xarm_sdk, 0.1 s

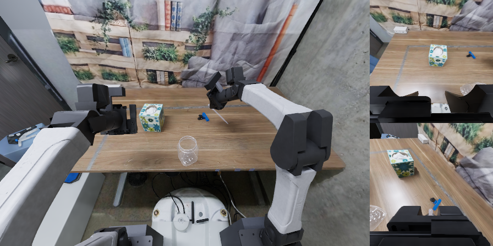R 528 -130 174, 58 51 -63, 77 -60 22, 8. L 344 249 230, 75 -1 -66, -1 -100 0, 74. Camera -16 33 627, 69 -2 -72, -5 -100 -1
right.set_servo_cartesian([527.5, -129.7, 173.9, 161.2, -47.9, 66.1])
right.set_gripper_position(94)
left.set_servo_cartesian([343.5, 248.9, 229.7, 179.9, -48.6, -0.4])
left.set_gripper_position(850)

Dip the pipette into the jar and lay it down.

right.set_servo_cartesian([537.4, -145.2, 163.9, 160.9, -44.9, 65.4])
right.set_gripper_position(24)
left.set_servo_cartesian([343.5, 249.0, 229.7, 179.9, -48.6, -0.4])
